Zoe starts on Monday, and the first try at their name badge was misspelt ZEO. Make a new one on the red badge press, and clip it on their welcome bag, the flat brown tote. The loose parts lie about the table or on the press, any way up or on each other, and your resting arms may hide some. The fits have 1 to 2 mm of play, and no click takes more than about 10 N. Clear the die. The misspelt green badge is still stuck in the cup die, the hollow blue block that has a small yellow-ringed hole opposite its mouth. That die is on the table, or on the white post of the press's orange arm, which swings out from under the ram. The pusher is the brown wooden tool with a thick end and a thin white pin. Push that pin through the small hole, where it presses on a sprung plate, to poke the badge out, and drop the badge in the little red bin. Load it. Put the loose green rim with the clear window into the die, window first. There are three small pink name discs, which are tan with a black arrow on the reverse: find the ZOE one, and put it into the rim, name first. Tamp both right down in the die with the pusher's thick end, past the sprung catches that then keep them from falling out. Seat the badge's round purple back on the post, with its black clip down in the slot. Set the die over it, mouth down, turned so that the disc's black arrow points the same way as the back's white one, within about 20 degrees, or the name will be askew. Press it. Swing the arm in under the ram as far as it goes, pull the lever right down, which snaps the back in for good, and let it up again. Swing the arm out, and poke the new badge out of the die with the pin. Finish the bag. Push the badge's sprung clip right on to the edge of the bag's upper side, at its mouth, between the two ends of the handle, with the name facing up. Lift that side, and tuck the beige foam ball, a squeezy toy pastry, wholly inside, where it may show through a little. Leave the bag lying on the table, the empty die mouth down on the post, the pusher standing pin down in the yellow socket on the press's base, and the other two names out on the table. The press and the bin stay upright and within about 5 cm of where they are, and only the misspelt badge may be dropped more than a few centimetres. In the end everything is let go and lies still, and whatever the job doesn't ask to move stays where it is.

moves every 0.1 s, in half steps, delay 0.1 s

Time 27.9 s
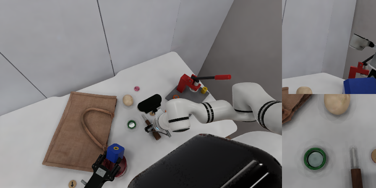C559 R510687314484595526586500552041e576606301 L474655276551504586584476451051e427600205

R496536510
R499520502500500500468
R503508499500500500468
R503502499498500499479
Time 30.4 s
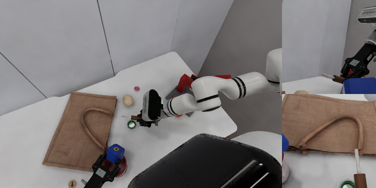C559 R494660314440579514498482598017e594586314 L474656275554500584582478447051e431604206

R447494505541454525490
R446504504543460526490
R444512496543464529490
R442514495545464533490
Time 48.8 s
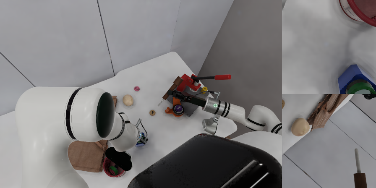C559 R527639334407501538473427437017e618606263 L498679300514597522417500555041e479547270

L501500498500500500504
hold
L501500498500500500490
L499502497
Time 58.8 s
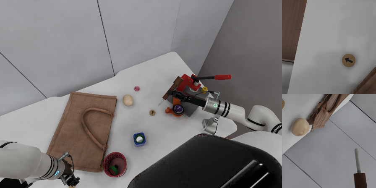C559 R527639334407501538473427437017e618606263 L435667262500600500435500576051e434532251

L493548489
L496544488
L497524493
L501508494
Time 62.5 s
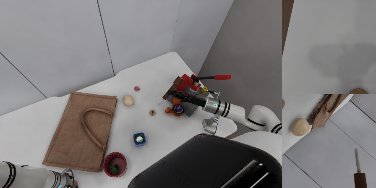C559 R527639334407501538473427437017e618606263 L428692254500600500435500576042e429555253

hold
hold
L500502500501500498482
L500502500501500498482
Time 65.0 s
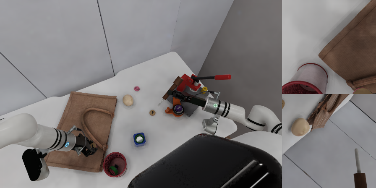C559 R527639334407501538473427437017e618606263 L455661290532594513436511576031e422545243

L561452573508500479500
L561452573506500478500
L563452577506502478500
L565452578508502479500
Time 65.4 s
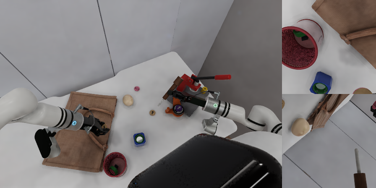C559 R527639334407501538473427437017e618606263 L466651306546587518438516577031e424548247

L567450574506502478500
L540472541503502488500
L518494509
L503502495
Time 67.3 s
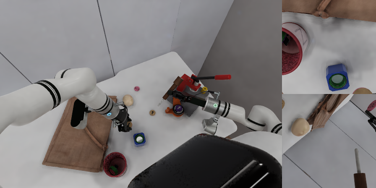C559 R527639334407501538473427437017e618606263 L490658304530595500505499600031e446549264

L548534468509556524500
L548534468509558524500
L549534467509558524500
L547536466509558524500
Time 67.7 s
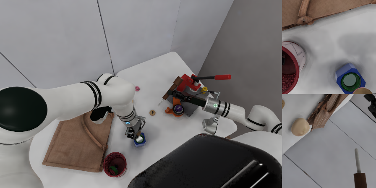C559 R527639334407501538473427437017e618606263 L498665297511599498544497590031e461548269

L538528472507546519500
L530520478505534515500
L515510491502518508500
L508504495
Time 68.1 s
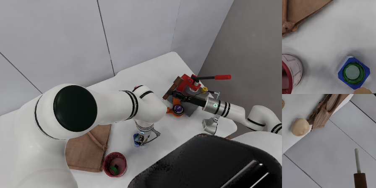C559 R527639334407501538473427437017e618606263 L504669293500600500565500576031e473548270

hold
hold
hold
L496510502
L490518508
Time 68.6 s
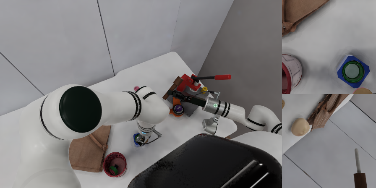C559 R527639334407501538473427437017e618606263 L504669294500600500565500576031e473550270

L481530512
L480534513
L482534510
L489524503
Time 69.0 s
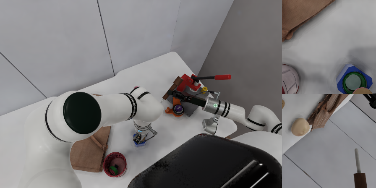C559 R527639334407501538473427437017e618606263 L500675297500600500565500576031e472555271

L493520500
L494520501
L494518501
L496516500
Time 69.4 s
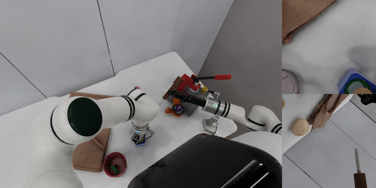C559 R527639334407501538473427437017e618606263 L499679298500600500565500576031e472558271

L497512501
L498514499
L499516497
L500514496
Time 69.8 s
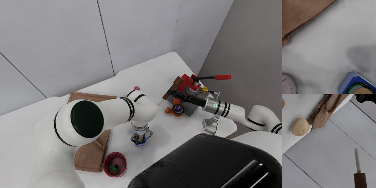C559 R527639334407501538473427437017e618606263 L498681298500600500565500576031e472561270

L501508498
hold
hold
hold
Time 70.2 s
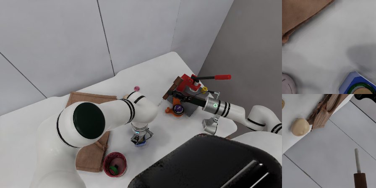C559 R527639334407501538473427437017e618606263 L498682298500600500565500576031e472562270

L500502500500500500514
L500502500500500500510
L500500500500500500506
hold
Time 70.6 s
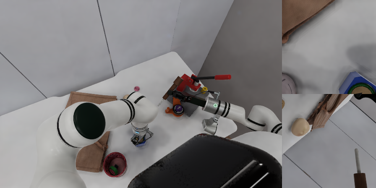C559 R527639334407501538473427437017e618606263 L498682298500600500565500576040e472562270

hold
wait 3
L500480500
L500462500
L495450504497484489500
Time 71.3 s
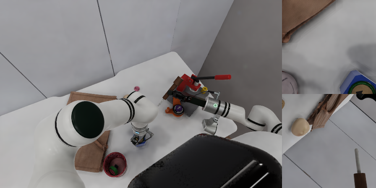C559 R527639334407501538473427437017e618606263 L499678297502600499564500577040e467559270

L491448504495470478500
L481462505492452467507
L480476502490442459507
L475482499487438457510
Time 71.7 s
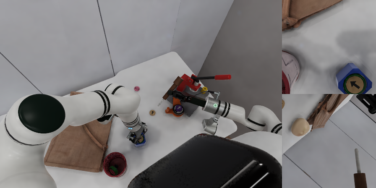C559 R527639334407501538473427437017e618606263 L497670298527596498534492594047e451557265

L475482499488438455507
L475484499488438455509
L472484497485438456506
L479488496489450465505
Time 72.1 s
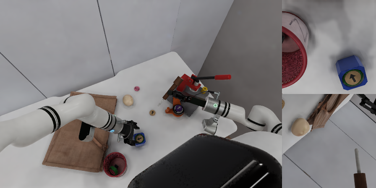C559 R527639334407501538473427437017e618606263 L494667298553585507495495600056e434562256

L483494494491464476500
L493496496496482488500
L496500500499494497500
hold
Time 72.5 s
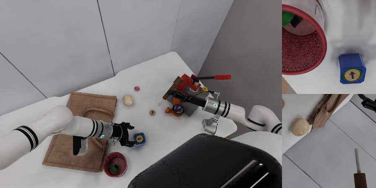C559 R527639334407501538473427437017e618606263 L492666297560579513480500598058e426567249

hold
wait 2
L498512499
L498526499
L499550497
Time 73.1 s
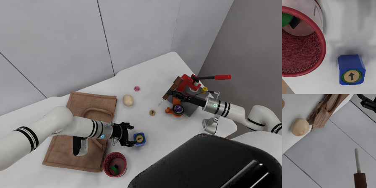C559 R527639334407501538473427437017e618606263 L491670298560579513479499598058e427570248

L502562497
L504550493
L515538495
L517534499
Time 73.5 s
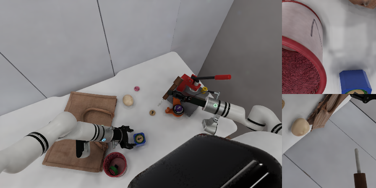C559 R527639334407501538473427437017e618606263 L491678298559579513479499598058e430577249

L517526499
L517520499
L516516501
L516514501
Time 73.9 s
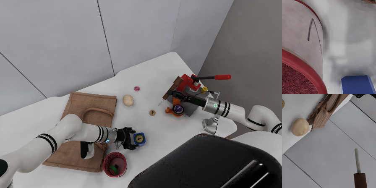C559 R527639334407501538473427437017e618606263 L494683298560579513479500598058e433581249

L512514503
L507510500
L508508498
L509510501
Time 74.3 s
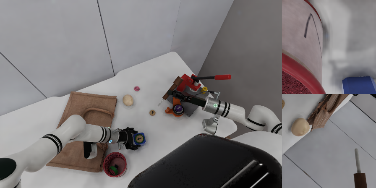C559 R527639334407501538473427437017e618606263 L495685298560579513479500598058e435583250

L511514502
L509508501
L508502498499502497482
L503500499500502500482
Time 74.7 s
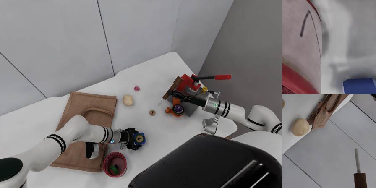C559 R527639334407501538473427437017e618606263 L496686299560579513480500598052e436585250

L503502499500500500489
L501502498500502500490
L501502498500502500490
L501502498500500500490
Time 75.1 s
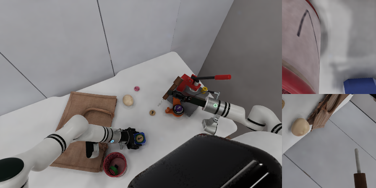C559 R527639334407501538473427437017e618606263 L497686299560579513480500598051e436585250

hold
hold
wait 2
R495498490489496503490
R489496479480492506490
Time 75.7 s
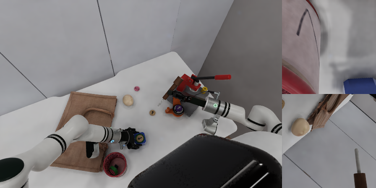C559 R526639333407502537475424440017e619605263 L497686299560579513480500598051e436585250

R480488460461486514490 L499490497
R471482444443482519490 L499480497
R466478434438478520490 L500456504503498499490
R466478434438478520490 L499440509506498499490
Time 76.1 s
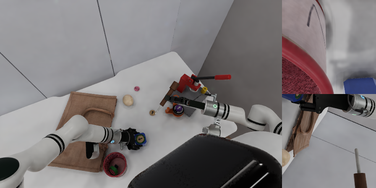C559 R521636323403502525491404472017e621602266 L498682298561578513479500598051e433582249

R466478434437478522490 L509432520521490492490
R466478434437478522490 L520432529536482484490
R467478435437478522490 L525436525539478479490
R467480435437480522490 L522440525538474481490
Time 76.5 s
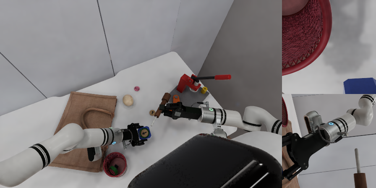C559 R513631307401492509510404526017e621602270 L504666303567564538468479592051e424582237

R466480434437480522490 L525440520536474480490
R466478434436480524490 L528438520539476479490
R469482441439480523490 L531442519537476478490
R468488445440480521490 L535442515536478475490
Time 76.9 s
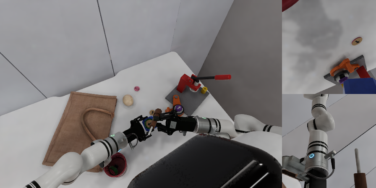C559 R507628295402480502516426565017e617605272 L509654308566543561452461579051e424593221

R484508481467488512490 L525466506519486484490
R498524511492498505490e465522507 L513496494501494491490
R501520517e480514502
R498506503
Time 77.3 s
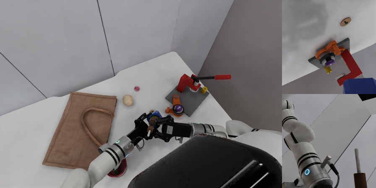C559 R506631294403475501517437576017e612609273 L512650308565533569445459572051e431604209

hold
hold
hold
R502500501
R505504503
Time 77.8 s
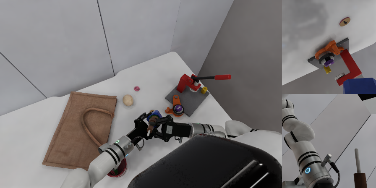C559 R506630294403475501517437576017e611609273 L512650308565533569445458572051e431604209

R506508506
R506510509
R505508508
R504508509
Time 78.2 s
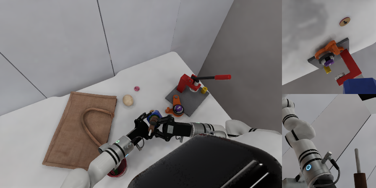C559 R507633295403475501517437576017e609610274 L512650308565533569445458572051e431604209

R504508509
R502506508
R502508508
R503512511
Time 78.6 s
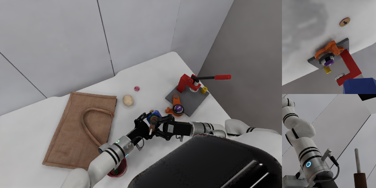C559 R507633296403475500517437576017e608611275 L512650308565533569445458572051e431604209

R503512511
R502510508
R503512511
R503512511
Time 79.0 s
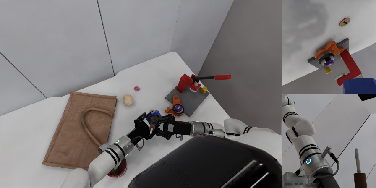C559 R508636298403475501517437576017e605611277 L512650308565533569445458572051e431604209

R501510510
R502506508
R502508508
R502508508
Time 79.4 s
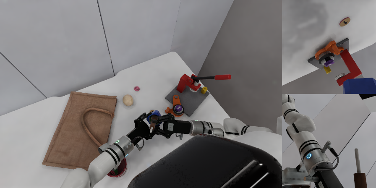C559 R508637299403475501517437576017e603612278 L512650308565533569445458572051e431604209

R502508508
R502508508
R502508508
R500508507
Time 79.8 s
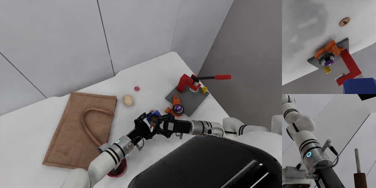C559 R509638299403474500517437576017e601613279 L512650308565533569445458572051e431604209

R500506507
R502506508
R502506508
R502506508
R503506507
R501506506
R500498500
R497488493
R495470478
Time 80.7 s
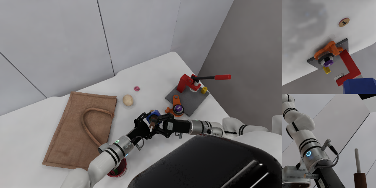C559 R508637300403475502517437576017e604612277 L512650308565533569445458572051e431604209

R493452463
R507450469521502497490
R523458486542508489490
R539468505560512483490
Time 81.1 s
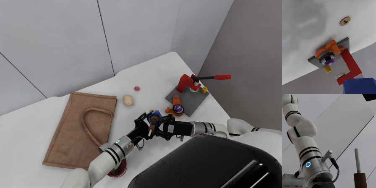C559 R508629296402479501517425564017e615606272 L512650308565533568445458572051e431604209

R548472511569514479490
R557486519568514474490
R564494518563514471490
R573512526556514466490
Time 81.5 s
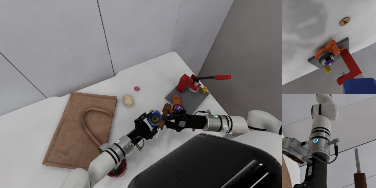C559 R519626301400496506505402518017e628594266 L512650308565533569445458572051e431604209

R579524528549512462490
R587538535544512459490
R592544538541514457490e523448448
R595548540539516456490e515458441
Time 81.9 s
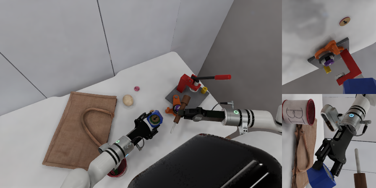C559 R537634309404521519476404484017e635583257 L512650308565533569445458572051e431604209

R593548539541516457490
R592548538541516457490
R592548538538516458490
R591546540538516458490
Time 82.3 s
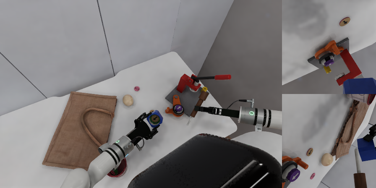C559 R557644319418541539444426462016e635578246 L512650308565533569445458572051e431604209

R590546541540516459490
R586544544539516460490
R585544545538518462490
R570534558534516467490
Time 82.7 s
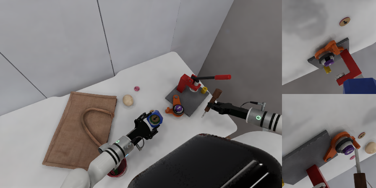C559 R576653329438549561422462451016e631582237 L512650308565533569445458572051e431604209

R556526565531516472490
R532508581530512478490
R517498590527510484490
R500486603525506487490
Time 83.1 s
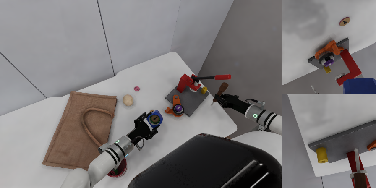C559 R586656345454544577412488454016e624592236 L512650308565533569445458572051e431604209

R491482610521504489490
R486490595517502492490
R488506577516500493490
R487524539508500498490e460546530
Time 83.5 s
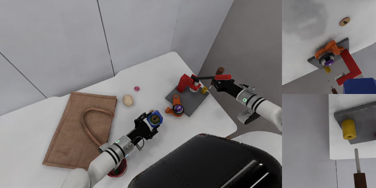C559 R586656366460537584410502456016e620602246 L512650308565533569445458572051e431604209

R486532510
R488522497
R491506499
R491498499
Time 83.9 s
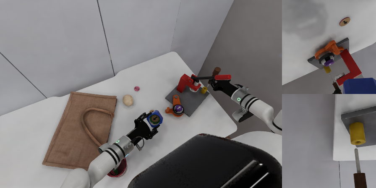C559 R586660366460536584410501457017e616606248 L512650308565533569445458572051e431604209

R494498499
R494498499
R494498499
R496498500
R496498500
R496498500
hold
